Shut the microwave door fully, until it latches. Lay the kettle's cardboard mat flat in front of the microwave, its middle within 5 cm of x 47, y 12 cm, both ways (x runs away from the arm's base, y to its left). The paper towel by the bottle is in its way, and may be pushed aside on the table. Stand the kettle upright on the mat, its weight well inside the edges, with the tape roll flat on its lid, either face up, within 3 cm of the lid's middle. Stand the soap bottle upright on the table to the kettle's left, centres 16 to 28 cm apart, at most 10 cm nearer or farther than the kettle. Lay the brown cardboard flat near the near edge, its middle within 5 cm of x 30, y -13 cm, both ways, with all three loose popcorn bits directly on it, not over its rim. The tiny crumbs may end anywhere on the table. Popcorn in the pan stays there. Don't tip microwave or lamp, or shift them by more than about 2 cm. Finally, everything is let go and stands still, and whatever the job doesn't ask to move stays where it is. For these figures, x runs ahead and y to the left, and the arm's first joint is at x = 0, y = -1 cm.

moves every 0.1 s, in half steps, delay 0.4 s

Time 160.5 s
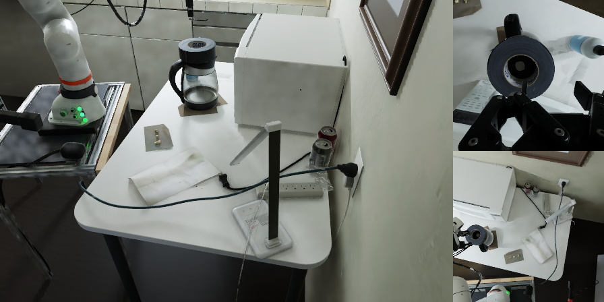C540 R461607588501600501492499600068e351526537

R482482512504498506500
R482482512504498504500
R482482512502498504500
R482482512502498504500
R482482512502498504500
R482482512502498504500
R482482512504498504500
R484482510
R490482506
R492484502
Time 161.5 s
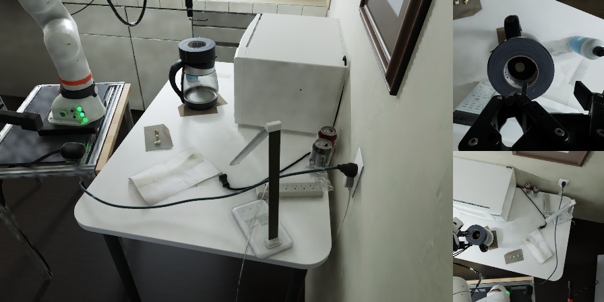C540 R460607588500600501492499600068e351526537

R492486500
R492488500
R492488500
R492488500
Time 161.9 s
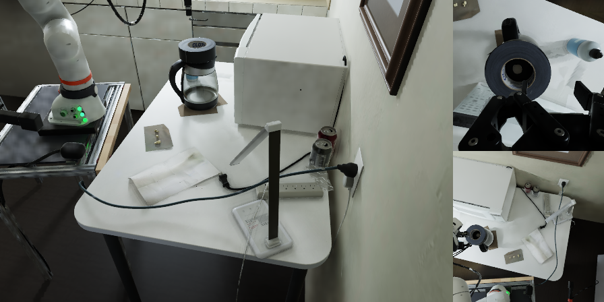C540 R459607589499600501492498600068e350526537

R492488500
R492488500
R494488500
R498490500
R500494498
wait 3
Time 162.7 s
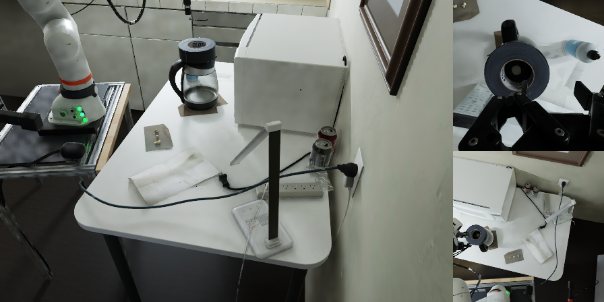C540 R458606590499600502491498600068e350526537

hold
hold
hold
hold
hold
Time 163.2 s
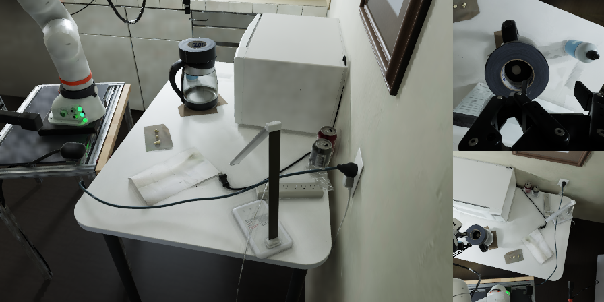C540 R458605590499600503491497600068e349526537

hold
hold
hold
hold
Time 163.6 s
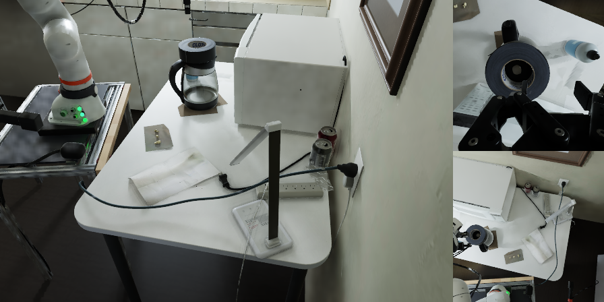C540 R458605589499600503491497600068e349526537

hold
hold
hold
hold
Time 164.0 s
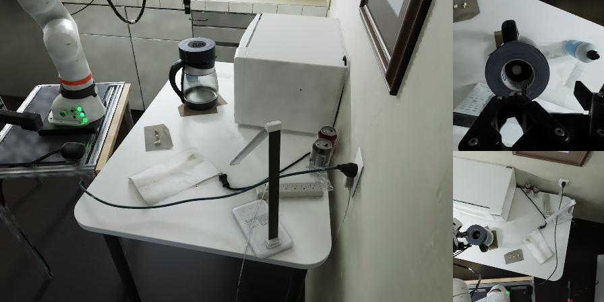C540 R458605589499600503491497600068e349526537

done
